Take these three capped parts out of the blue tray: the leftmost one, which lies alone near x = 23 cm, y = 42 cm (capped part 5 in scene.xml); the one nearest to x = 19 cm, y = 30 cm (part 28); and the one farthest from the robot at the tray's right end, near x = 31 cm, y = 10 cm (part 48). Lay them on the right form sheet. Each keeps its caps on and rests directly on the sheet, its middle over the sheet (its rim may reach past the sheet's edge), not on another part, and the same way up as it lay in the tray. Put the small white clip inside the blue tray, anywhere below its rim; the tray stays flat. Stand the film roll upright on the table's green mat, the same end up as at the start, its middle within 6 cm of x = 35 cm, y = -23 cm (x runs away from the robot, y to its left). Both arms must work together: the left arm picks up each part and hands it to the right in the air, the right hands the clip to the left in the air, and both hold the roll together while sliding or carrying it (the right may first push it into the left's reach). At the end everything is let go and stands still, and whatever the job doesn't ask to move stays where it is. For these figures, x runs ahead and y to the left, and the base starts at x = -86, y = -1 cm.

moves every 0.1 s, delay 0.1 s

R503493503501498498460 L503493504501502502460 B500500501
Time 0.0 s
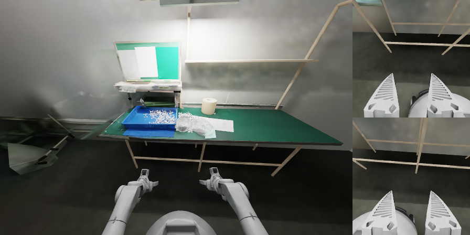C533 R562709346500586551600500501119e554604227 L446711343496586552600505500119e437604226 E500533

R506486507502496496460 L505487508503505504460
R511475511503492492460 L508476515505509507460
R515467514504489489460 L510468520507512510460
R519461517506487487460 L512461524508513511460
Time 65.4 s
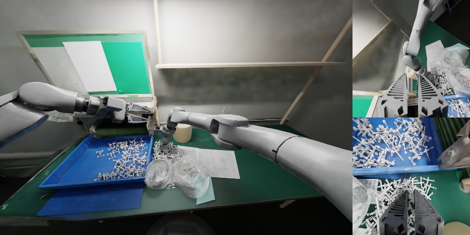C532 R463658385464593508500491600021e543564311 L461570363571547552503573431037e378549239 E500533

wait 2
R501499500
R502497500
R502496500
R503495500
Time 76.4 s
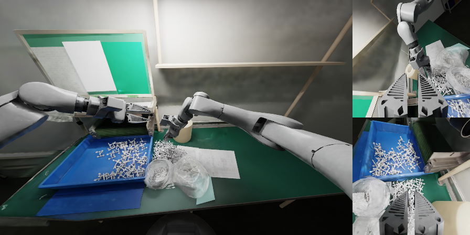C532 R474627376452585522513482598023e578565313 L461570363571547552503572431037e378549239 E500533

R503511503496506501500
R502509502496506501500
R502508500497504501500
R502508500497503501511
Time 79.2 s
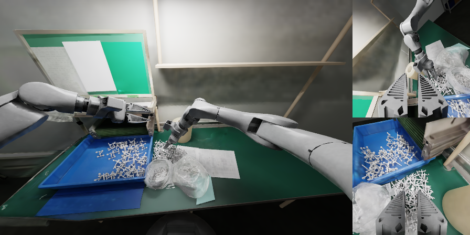C532 R476642377453586517535501594042e577565313 L461570363571547552503572431037e378549239 E500533

R501497503
R501498503
R501498502
hold
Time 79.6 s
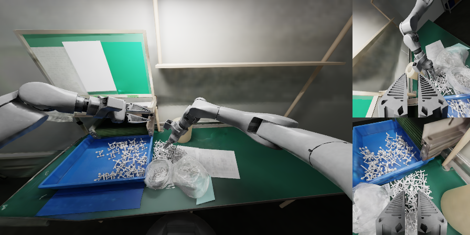C532 R476641378453586517535500594042e577565313 L461570363571547552503572431037e378549239 E500533

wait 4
R498499500e499499500
R496499501499502502500e499500500
R492499502499506503500e498502499
R490499505498509505500e498504498
R490499505497511506500e497506497
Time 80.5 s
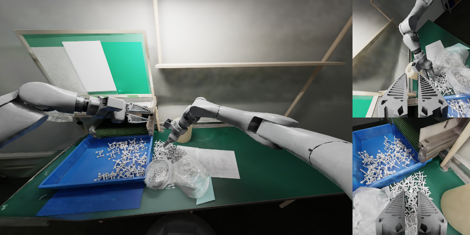C532 R474640379450585520542503591042e576565313 L461570363571547552503572431037e378549239 E500533

R491500506496514506500e497507497
R493501505495515505500e497507497
R496502504494516505500e496507497
R499503503492517504500e497508496
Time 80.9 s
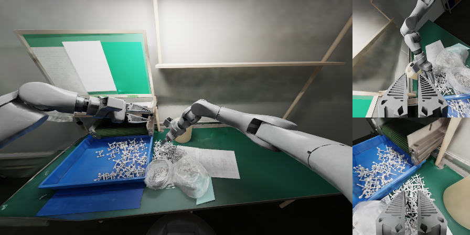C532 R471638381448582524557512581042e576567312 L461570363571547552503572431037e378549239 E500533

R503506501491517503500e497508496
R506507499491516502500e497508496
R508507496491515501500e498508496
R509508494491513500500e498507496
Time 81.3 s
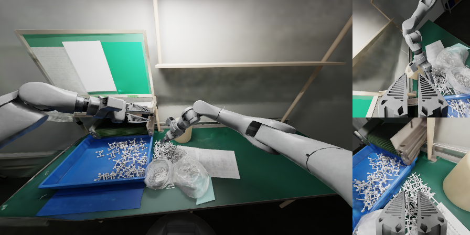C532 R473639382451583526573523564042e575569311 L461570363571547552503572431037e378549239 E500533

R508508493492511499500e498506497
R507507493494508499500e499505497
R504504495496504500500e499504498
R502503497e500502498
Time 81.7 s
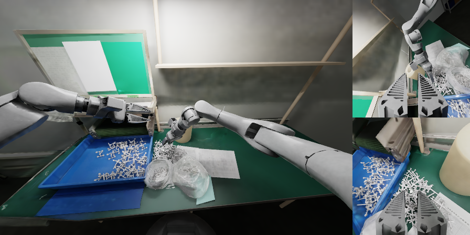C532 R476641380455586524581528551042e574571311 L461570363571547552503572431037e378549239 E500533

R501503498
R500503497
R500503497
R500503497
R500503498
R500502498
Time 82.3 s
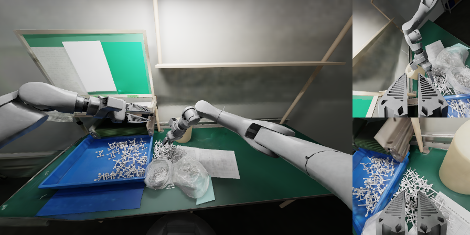C532 R477641380455586524582529550042e574571310 L461570363571547552503572431037e378549239 E500533

R500501499
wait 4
R499502499500501497500
R498504498500501494500
R494504497499501491495
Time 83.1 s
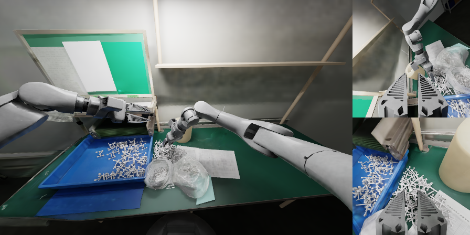C532 R477643379458588523583526550042e572571311 L461570363571547552503572431037e378549239 E500533

R493502498499501489495
R492500498499501490492e477481512
R492499499500501491492e480479511
R494495506501502492492
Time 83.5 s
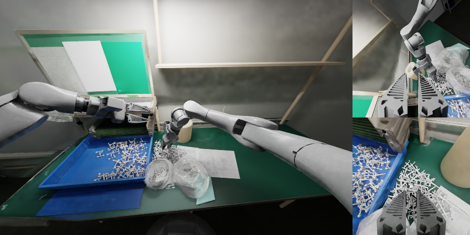C532 R475647376472594521586515548032e563567313 L461570363571547552503572431037e378549239 E500533

R493496503500501493493
R495499501500501494500
R496500501501500497500e493483506
R496501502501500499500e501483507
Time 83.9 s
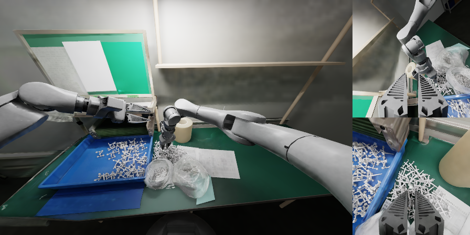C532 R474649375482596521588507547023e555563315 L461570363571547552503572431037e378549239 E500533

R497495508
R497497506501501500500
R497501503e496489503
R497500503e497487504
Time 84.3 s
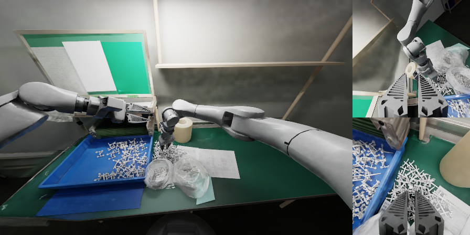C532 R474650376483596521588506547023e555559317 L461570363571547552503572431037e378549239 E500533

R497495507501501500500
R497497505
R497499502
R498500501e500490503
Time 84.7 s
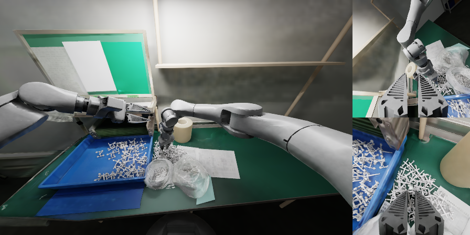C532 R473651377483596521589505546023e554557317 L461570363571547552503572431037e378549239 E500533

R499501502e500489503
R497496506
R496497504
R498499503
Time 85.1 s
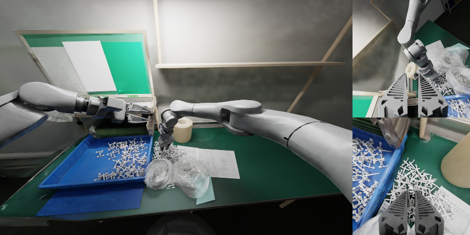C532 R473652376484596521589505546023e554555318 L461570363571547552503572431037e378549239 E500533

R498500503
R499501503e498492502
R499501503e498492502
R496495505
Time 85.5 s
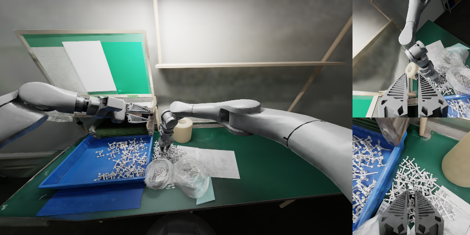C532 R473654376484597521589505546023e554554318 L461570363571547552503572431037e378549239 E500533

R497496504
R498497502
R499497502
R499497502
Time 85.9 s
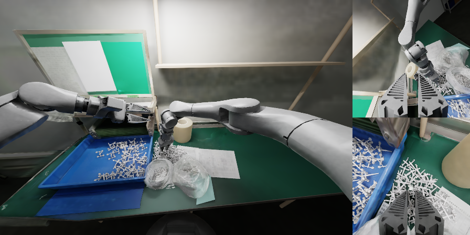C532 R473653377484596521589505546023e553553318 L461570363571547552503572431037e378549239 E500533

R499498501
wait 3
R500501500
R500502500
R500503501
R500504501
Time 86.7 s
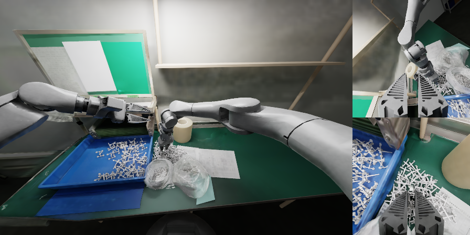C532 R472653377483596521589505546023e553553318 L461570363571547552503572431037e378549239 E500533

R500504500
R500505499
R501506499
R501506499e498496500
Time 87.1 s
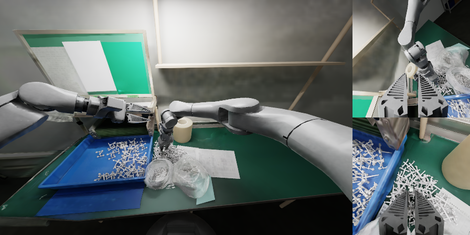C532 R472653378483596522589505546023e553553318 L461570363571547552503572431037e378549239 E500533

R500506499e497496500
R497500501
R498501501
R500502501
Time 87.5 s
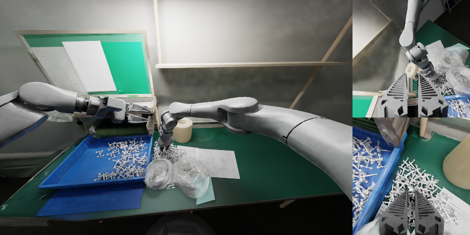C532 R472655378483596521589505546023e552552318 L461570363571547552503572431037e378549239 E500533

R500503501
R500504501
R500504500
R500505499
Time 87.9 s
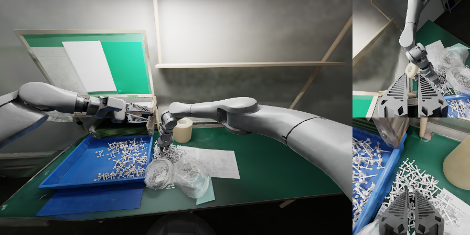C532 R472655378483596522589506546023e552552318 L461570363571547552503572431037e378549239 E500533

R501506499
R500500500
hold
hold
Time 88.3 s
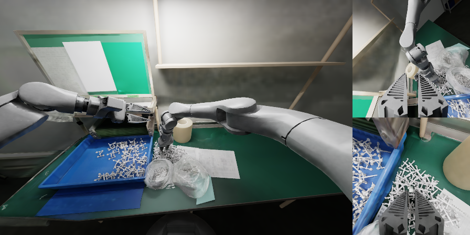C532 R472656379483596522589505546023e551553318 L461570363571547552503573431037e378549239 E500533

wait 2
R500500500500501500500
R500499500500502500500
R498499501500506500500
R497500502500509500500
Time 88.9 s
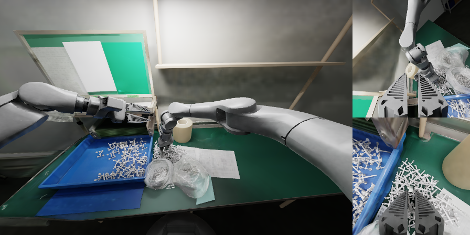C532 R472655379484596522590505543023e551553318 L461570363571547552503573431037e378549239 E500533

R498501500500507500500
R498501500500506500500
R497501499500507500500
R498501499500505500500e499496501
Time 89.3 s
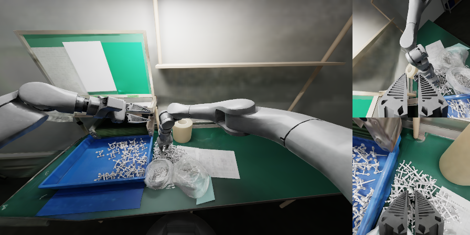C532 R472655380487596524594504535023e550554318 L461570363571547552503573431037e378549239 E500533

R498502498e500494502
R498498502
R498498501
hold
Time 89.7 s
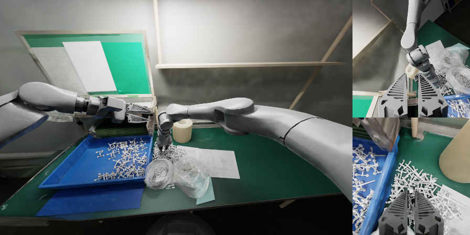C532 R471655379487596524594504533023e550553318 L461570363571547552503573431037e378549239 E500533

hold
hold
hold
R500500501500501500505
R500500501500501500505
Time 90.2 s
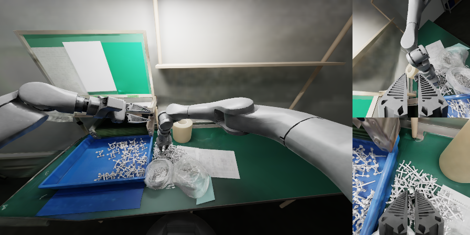C532 R471655379487596524595505532023e550553318 L461570363571547552503573431037e378549239 E500533

R501500501
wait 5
R500500501
R500501501
R499502501
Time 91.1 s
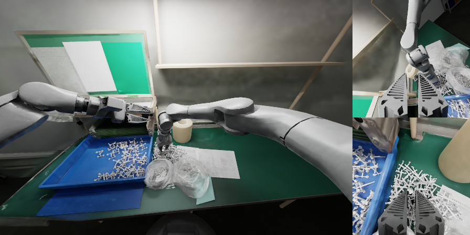C532 R471655380487596525595505531027e550553318 L461570363571547552503573431037e378549239 E500533

R498502499
R499503499e498494501
R499504499e498493501
R498499503
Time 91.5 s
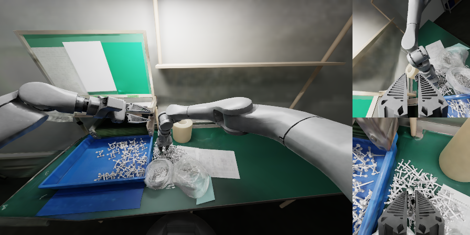C532 R471657379488596524595505531027e549552318 L461570363571547552503573431037e378549239 E500533

R498499503
R499501502
R499501502
R499502501
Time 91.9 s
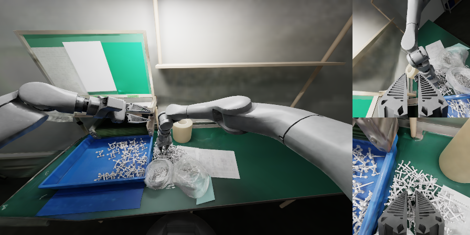C532 R471657380487596524595505531027e549551318 L461570363571547552503573431037e378549239 E500533

R499502500
R500502499
R500502499e499496501
R500503499e499496501
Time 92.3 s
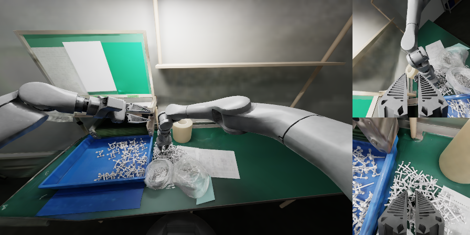C532 R470657380487596524595505531027e548551318 L461570363571547552503573431037e378549239 E500533

R500500500
R500500500
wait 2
R500499500
R500498500
R499498500
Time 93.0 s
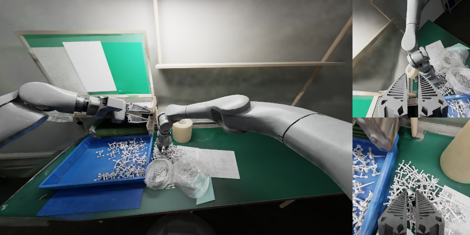C532 R470657380487596524595505532027e548550318 L461570364571547552503573431037e378549239 E500533

R498498501
R497498501
R497498501
R498499500
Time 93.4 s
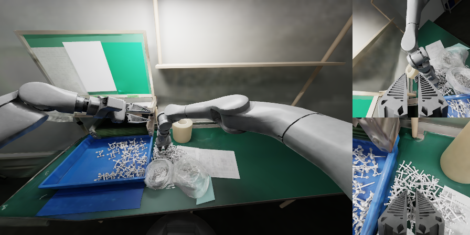C532 R470657380487596525595505532027e547550318 L461570364571547552503573431037e378549239 E500533

hold
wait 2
R500495499
R501491498
R501488498
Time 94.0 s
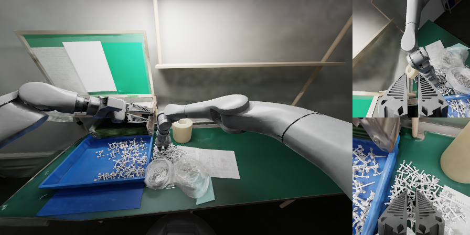C532 R470656379487596524595504532027e547550318 L461570364571547552503573431037e378549239 E500533

R501487499
R499487498
R497488497
R496490496500500500507
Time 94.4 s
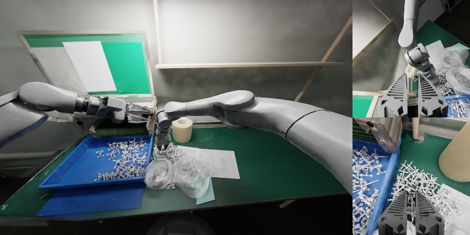C532 R470651377488596524595504532027e550546320 L461570364571547552503573431037e378549239 E500533

R495490495500500500507e501487503
R496493497e501489502
R496495501
R498498502
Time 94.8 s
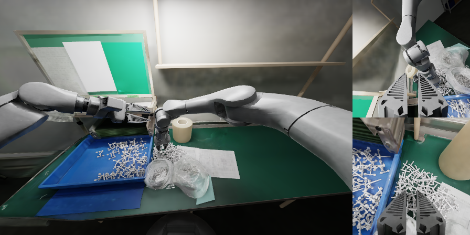C532 R469649376488596524595504532033e550544320 L461570364571547552503573431037e378549239 E500533

R498499501
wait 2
R500499501501497501500
R501500501502494502500
R506501501504489502500
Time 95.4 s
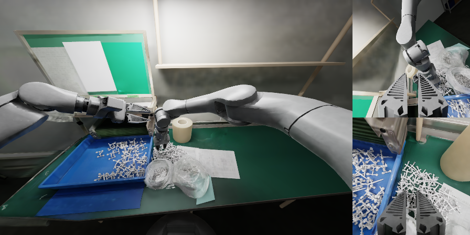C532 R468649376486596524594505534033e551543320 L461570364571547552503573431037e378549239 E500533

R507501500504485502500
R507500500504484502500
R508500500504485501500
R507501499504489501500
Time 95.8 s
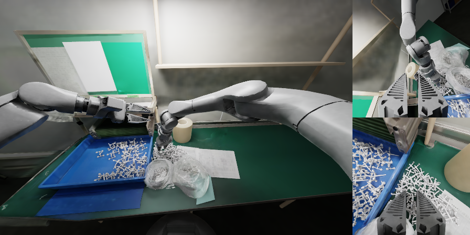C532 R469649376478594526585506553033e558540322 L461570364571547552503573431037e378549239 E500533

R506501499503490501500
R505501500503490501500
R505500501503490501500
R504500499502492501500
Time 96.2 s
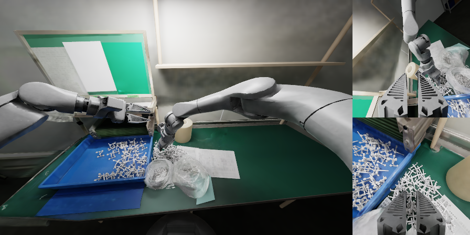C532 R470649375472592527576504565033e564538322 L461570364571547552503573431037e378549239 E500533

R505500500502493501500
R505501500503492501500
R505501500503491501500
R504500500503491501500
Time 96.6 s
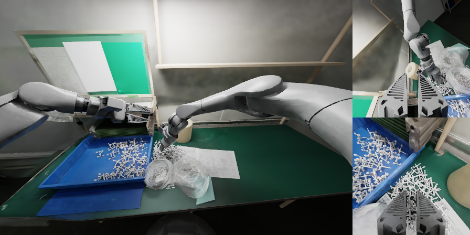C532 R471649375467591526568503574033e567537322 L461570364571547552503573431037e378549239 E500533

R504500501503491501500
R504500500503491502500
R504500500503492502500
R503500500502493501500
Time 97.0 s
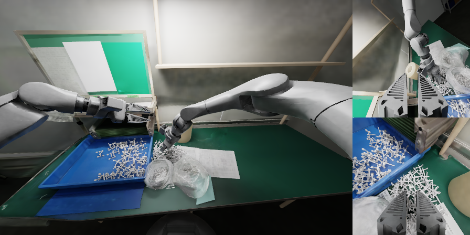C532 R472649375462589525557501582033e571536322 L461570364571547552503573431037e378549239 E500533

R503500500502493501500
R503500501502493501500
R503500501501496500500
hold
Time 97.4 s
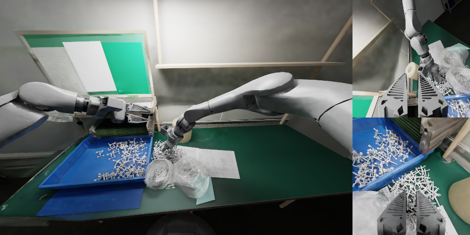C532 R473650374458588523550500587033e574535322 L461570364571547552503573431037e378549239 E500533

hold
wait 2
R499503502499500501500
R496504502498500501500
R496505502
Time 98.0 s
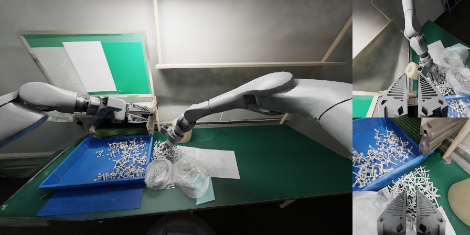C532 R472649376458588523549501587033e574535322 L461570364571547552503573431037e378549239 E500533

R495505500498499501495
R495505499497499502495
R496505500497500501500
R497505500
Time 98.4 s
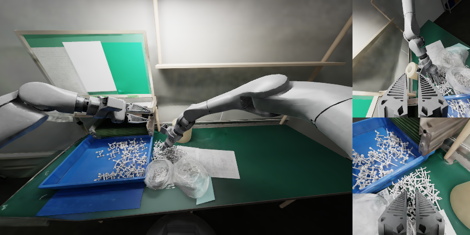C532 R471650377456588520549504587028e572536322 L461570364571547552503573431037e378549239 E500533

R496505499498500501500
R495504499
R496504500498500501500
R496503499
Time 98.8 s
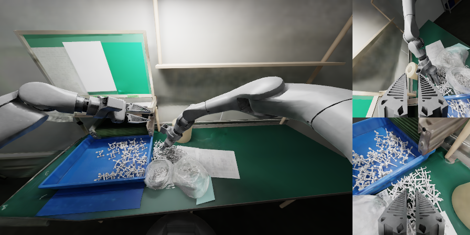C532 R470651377455588518549507587028e570538322 L461570364571547552503573431037e378549239 E500533

R497503499498500501500
R496503499
R497503499
R496503498499499501495
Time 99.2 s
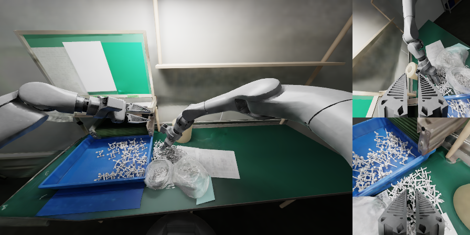C532 R469652378455588517549508587028e569539322 L461570364571547552503573431037e378549239 E500533

R496503499498499501495
R497503500
R497503499
R497504498498500501500
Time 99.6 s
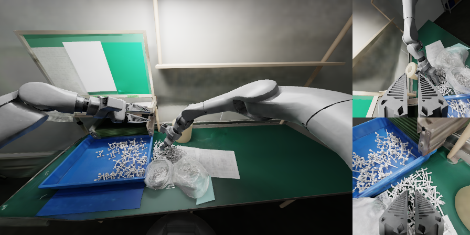C532 R468652378454587516548510587023e567540322 L461570364571547552503573431037e378549239 E500533

R497504499
R498504499
R498503498
R499502498
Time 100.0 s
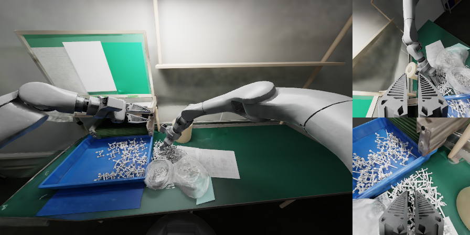C532 R467653378453587514548511587023e566541322 L461570364571547552503573431037e378549239 E500533

R499502498
R499502498
R499502498
hold
hold
